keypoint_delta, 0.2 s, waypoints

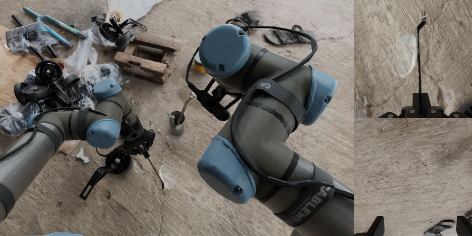R 184 525 337, 36 88 31, -65 0 76, 88. L -114 809 258, 27 90 -34, -85 6 -52, 6. Camera 895, 0 89 45, 100 0 0

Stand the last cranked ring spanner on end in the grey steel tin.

L498437486508509532499505522
